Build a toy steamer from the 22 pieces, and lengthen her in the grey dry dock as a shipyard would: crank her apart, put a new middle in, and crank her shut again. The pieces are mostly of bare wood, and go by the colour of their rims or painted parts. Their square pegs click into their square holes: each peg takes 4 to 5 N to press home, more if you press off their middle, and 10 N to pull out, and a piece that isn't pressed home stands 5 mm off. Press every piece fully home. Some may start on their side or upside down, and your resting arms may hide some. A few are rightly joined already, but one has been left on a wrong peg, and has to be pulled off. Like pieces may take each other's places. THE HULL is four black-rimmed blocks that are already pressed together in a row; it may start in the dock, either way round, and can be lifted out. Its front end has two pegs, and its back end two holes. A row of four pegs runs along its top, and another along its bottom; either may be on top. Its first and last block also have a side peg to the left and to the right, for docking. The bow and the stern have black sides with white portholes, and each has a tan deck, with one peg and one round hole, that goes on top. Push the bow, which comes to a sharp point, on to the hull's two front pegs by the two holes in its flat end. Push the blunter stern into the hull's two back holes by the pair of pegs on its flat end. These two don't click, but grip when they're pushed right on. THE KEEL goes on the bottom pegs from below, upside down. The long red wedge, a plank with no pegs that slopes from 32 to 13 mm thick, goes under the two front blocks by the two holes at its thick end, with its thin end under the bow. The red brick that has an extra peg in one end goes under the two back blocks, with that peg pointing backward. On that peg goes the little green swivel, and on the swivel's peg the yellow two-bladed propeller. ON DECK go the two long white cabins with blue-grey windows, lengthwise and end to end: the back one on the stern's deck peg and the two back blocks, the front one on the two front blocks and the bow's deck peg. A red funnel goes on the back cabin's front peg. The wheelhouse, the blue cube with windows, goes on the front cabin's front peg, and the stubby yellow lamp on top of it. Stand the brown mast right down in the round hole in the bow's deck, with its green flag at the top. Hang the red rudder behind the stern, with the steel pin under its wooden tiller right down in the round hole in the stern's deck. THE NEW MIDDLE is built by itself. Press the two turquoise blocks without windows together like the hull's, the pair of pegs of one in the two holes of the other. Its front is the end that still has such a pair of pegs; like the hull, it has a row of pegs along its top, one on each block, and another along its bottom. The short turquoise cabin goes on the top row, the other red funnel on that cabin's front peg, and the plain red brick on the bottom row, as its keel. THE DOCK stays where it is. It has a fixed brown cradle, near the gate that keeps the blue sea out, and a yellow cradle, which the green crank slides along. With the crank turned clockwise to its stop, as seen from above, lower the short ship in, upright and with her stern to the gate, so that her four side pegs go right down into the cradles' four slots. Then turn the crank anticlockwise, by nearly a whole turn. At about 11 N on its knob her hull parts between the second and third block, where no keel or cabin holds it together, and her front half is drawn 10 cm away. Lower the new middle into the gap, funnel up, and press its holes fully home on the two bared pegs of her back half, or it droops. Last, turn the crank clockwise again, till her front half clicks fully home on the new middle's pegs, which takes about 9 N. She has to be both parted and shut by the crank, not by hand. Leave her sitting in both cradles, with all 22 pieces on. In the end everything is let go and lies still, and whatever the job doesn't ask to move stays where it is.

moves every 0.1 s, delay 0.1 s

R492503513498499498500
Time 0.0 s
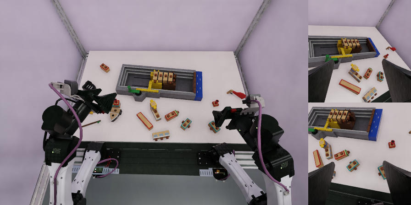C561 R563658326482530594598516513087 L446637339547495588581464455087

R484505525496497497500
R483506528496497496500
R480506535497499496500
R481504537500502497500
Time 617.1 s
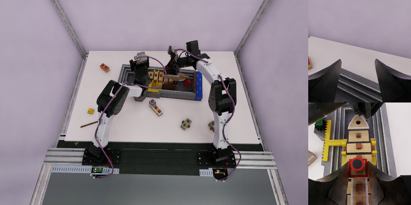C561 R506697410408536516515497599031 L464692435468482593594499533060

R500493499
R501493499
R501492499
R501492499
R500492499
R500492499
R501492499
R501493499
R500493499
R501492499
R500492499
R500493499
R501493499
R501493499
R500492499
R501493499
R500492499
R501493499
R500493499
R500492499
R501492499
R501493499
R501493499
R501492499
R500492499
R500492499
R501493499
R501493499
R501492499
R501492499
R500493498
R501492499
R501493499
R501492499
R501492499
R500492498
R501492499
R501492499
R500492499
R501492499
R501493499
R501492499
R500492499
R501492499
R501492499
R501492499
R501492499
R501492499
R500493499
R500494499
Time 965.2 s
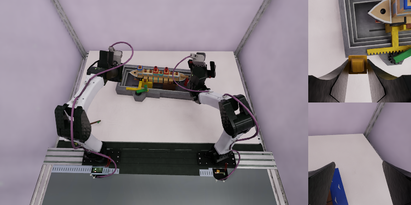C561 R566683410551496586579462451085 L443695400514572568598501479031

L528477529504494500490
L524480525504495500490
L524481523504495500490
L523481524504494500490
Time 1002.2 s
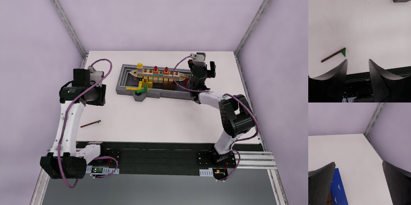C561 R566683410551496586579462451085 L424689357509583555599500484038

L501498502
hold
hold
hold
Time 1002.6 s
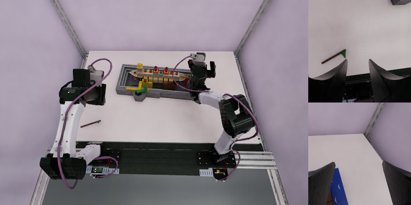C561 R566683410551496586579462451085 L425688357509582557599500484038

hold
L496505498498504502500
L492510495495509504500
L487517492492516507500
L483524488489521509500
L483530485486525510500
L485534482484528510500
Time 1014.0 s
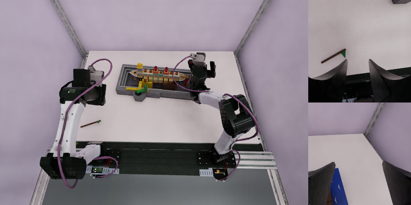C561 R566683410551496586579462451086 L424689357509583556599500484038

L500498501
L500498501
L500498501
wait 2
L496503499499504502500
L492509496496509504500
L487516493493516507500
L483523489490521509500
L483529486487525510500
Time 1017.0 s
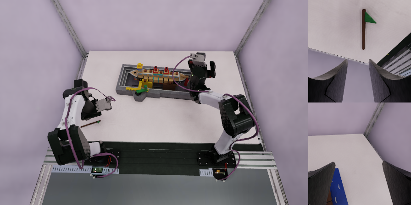C561 R566683410551496586579462451086 L401718345496599510529510405038

L496518481488508501500
L496518480489507501500
L497517480489507500500
L498516480489505500500
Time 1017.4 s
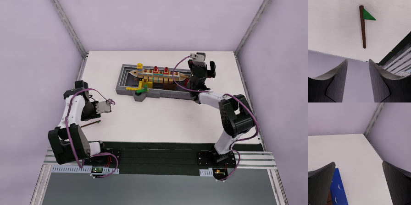C561 R566683410551496586579462451086 L399720344494600508522509403038

L500514481490504499500
L501513482490502498500
L502513482490502498500
L502513481490501498500
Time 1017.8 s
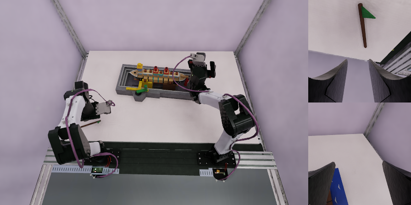C561 R566683410551496586579462451086 L399721344493599507520508402038

L502512481491501498500
L502512481491501498500
L502512481491501498500
L502512481491501498500
L502512481491501497500
L502512481491501497500
L502510483492501498500
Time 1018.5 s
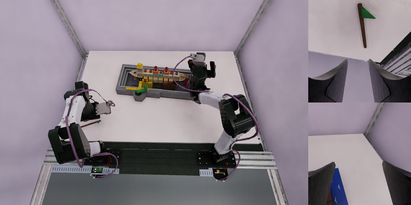C561 R566683410551496586579462451086 L398721343493600506520508402038

L503508485492501498500
L504508485492501498500
L503508485492501498500
L503508485493501498500
L503508485493501498500
L504508486493501498500
L503508486493501498500
L503507486493501498500
L503507486493501498500
L503507486493501498500
L503508486493501498500
L507503488495496496500
L512497491498491493500
L517490496501484491500
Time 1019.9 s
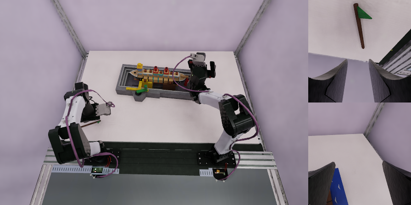C561 R566683410551496586579462451086 L399722342493600504521506402038

L521483501505479488500
L524476506508476487500
L527475507510475486500
L529474506510474485500
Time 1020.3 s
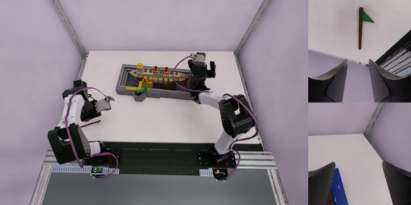C561 R566683410551496586579462451086 L402717345499599510540510409038

L530474506510474484500
L530474507510474484500
L530474507510474484500
L530474508510474484500
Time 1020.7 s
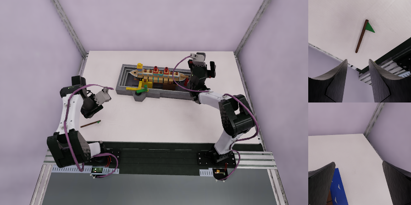C561 R566683410551496586579462451086 L408710348505598521561514422038

L529473508511473484500
L528472510511473484500
L528472511512473484500
L528471513512474484500
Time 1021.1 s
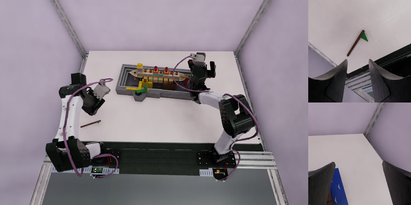C561 R566683410551496586579462451086 L413703350509594532579513440038

L527471514513474484500
L526470516514474484500
L525469517515473484500
L523470517514475486500
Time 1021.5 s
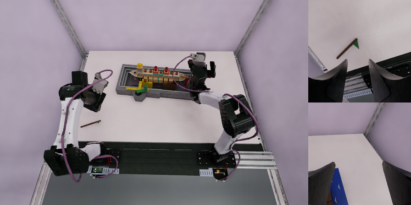C561 R566683410551496586579462451086 L419697352510590543592508461038

L520471517513476487500
L514476515511481490500
L509480513509485493500
L505484511508490495500
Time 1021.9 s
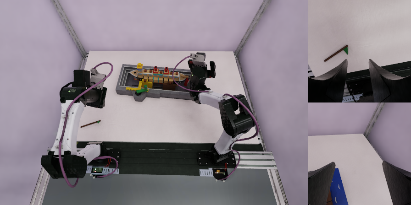C561 R566683410551496586579462451086 L424692355510586551598501479038

L503486510507494497500
L502487509507496498500
L502488509506498499500
L502488508506498499500
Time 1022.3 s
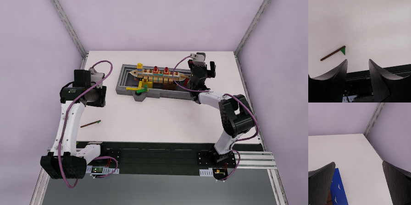C561 R566683410551496586579462451086 L424691355509585552599500483038

L502488508506499499500
L502488508506499499500
L502488508506499499500
L502488508506499499500
L502488508506499499500
L502488508506499499500
L502488508506499499500
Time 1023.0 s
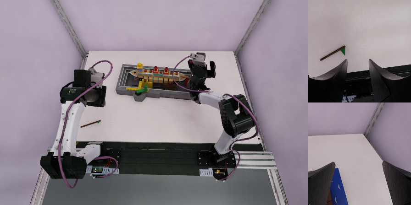C561 R566683410551496586579462451086 L424691355509585552599500484038

L502489508506500500500
L501491506505500500500
L501492506504500500500
L501492505504500500500
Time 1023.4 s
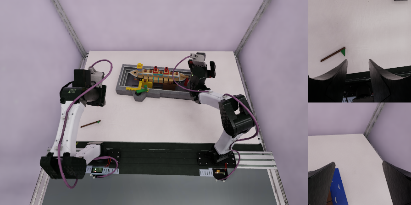C561 R566683410551496586579462451086 L424690356509584554599500484038

L501492505504500500500
L501493505504500500500
L501493505504500499500
L501493505504500499500
L501493505504500499500
L501493505503500499500
L501493505503500499500
L501493505503500500500
L501495504
L501495504
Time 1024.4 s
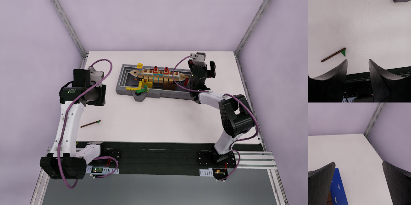C561 R566683410551496586579462451086 L424689356509583555599500484038

L501496504
L501496504
L501496504
L501496504
L501496503
L501496503
L501497502
L500498502
L500498501
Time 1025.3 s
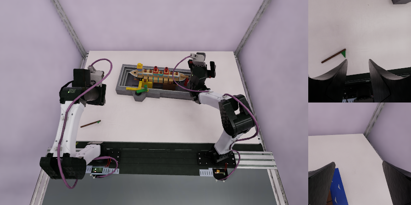C561 R566683410551496586579462451086 L424688357509582556599500484038

L500498501
L500498501
L500498501
L500498501
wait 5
L496505498498505502500
L492510496496510504500
L487517492493516507500
L484524489490521509500
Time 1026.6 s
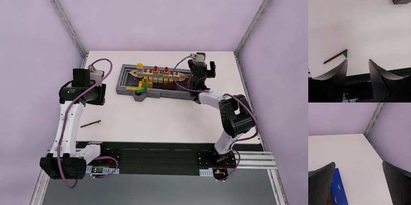C561 R566683410551496586579462451086 L423688357508582556598504480038

L484531485486525509500
L485536481483528509500
L485539478482529509500
L486540477482530509500
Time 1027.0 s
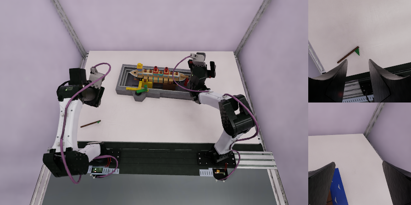C561 R566683410551496586579462451086 L417694356509587548591512461038

L487538476482530509500
L487538476482530508500
L486537476482529508500
L484537475481528508500
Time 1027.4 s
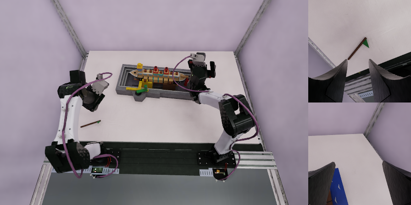C561 R566683410551496586579462451086 L412702353509593536577516438038

L484536475481528509500
L483536474481528510500
L482536473481528510500
L481535472481527510500
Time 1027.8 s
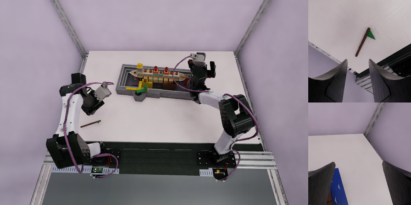C561 R566683410551496586579462451086 L408709349506597523558515420038

L486527476484520506500
L487525478485519506500
L488523480487518505500
L489525479486517505500
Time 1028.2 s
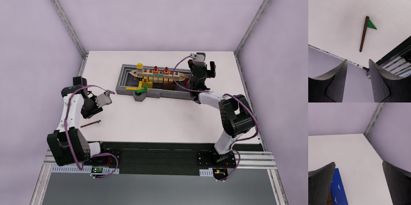C561 R566683410551496586579462451086 L404714347501599515541513410038

L492522480487513503500
L493520481488511502500
L494519481489510502500
L494519479488509502500
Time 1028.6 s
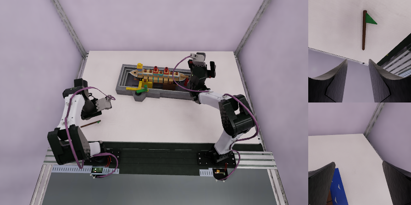C561 R566683410551496586579462451086 L401718345497599511531511405038

L495519479488509501500
L496518480488508501500
L497518480488507500500
L497518480489507500500
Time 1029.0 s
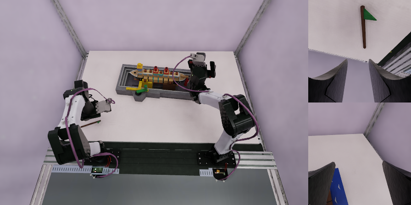C561 R566683410551496586579462451086 L399720344494600508524509403038

L499516480489505499500
L500514480490504499500
L501512481490502498500
L502512481491502498500
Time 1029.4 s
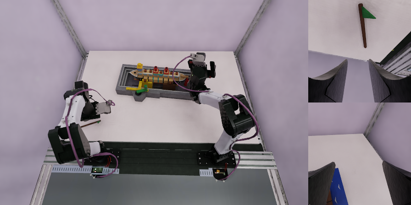C561 R566683410551496586579462451086 L399720344493599507521508403038

L502513480491502498500
L502512481491501498500
L503512480491501498500
L503512481491501497500
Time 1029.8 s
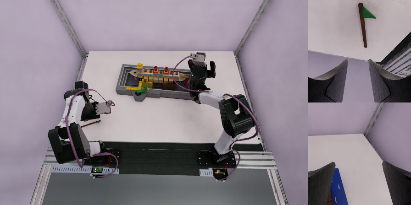C561 R566683410551496586579462451086 L398721344493599507520508402038

L503512481491501497500
L503512481491501497500
L503512480491501497500
L503512481491501497500
L503510483492501498500
L503508485492501498500
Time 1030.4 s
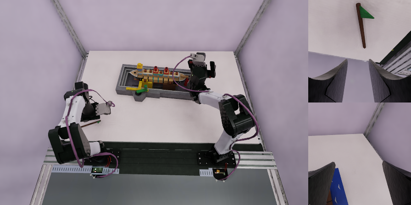C561 R566683410551496586579462451086 L398721343493600506520507402038

L503508485493501498500
L503508485493501498500
L503508485493501498500
L503508485493501498500
L503508485493501498500
L503507486493500498500
L502505490495500498500
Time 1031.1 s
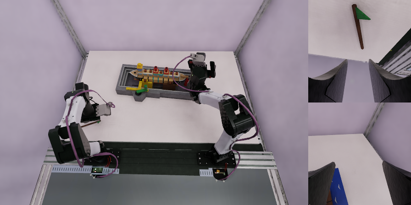C561 R566683410551496586579462451086 L399723341494600503519504402038

L501502494497500499500
L501501496
L501501496
L501501497
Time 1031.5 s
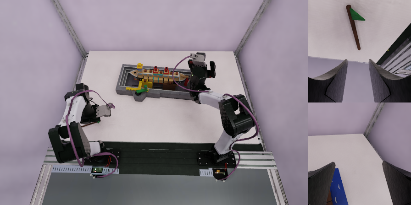C561 R566683410551496586579462451086 L399723340494600501519502402038

L501501497
L501500497
L501500497
L501500497
L501500497
L501500498
L501500498
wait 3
L499508500499498499500
L497515501500496499500
L497515502500496500500
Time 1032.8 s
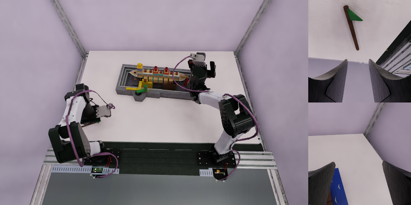C561 R566683410551496586579462451086 L399725339495600498520500402038

L496516505501496500500
L495513509503496501500
L495514509503495501500
L495513508503495501500
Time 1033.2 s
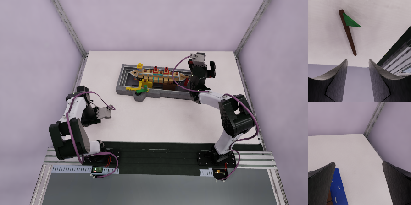C561 R566683410551496586579462451086 L398730338495600497521498402038

L496511508503495501500
L496510508504495501500
L496510507503495501500
L496510507503495500500
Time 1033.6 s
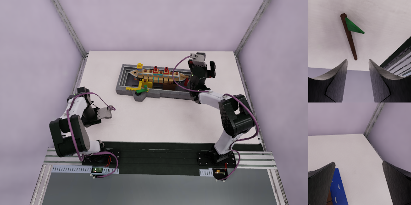C561 R566683410551496586579462451086 L398733339495600497524498403038

L496508507503495500500
L497505506503496500500
L498503506503497501500
L498502505502497501500
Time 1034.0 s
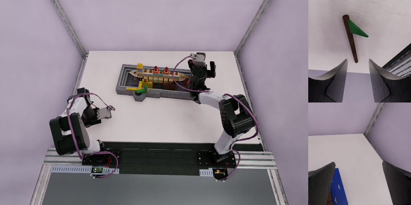C561 R566683410551496586579462451086 L397734340495600497525499403038

L498501504502497501500
L499501504502497500500
L499501504502498500500
L499501504502498500500
L499501504502498500500
L499501504502498501500
L499501504502498501500
L499501504502498501500
L499501504502498500500
L499501504502498500500
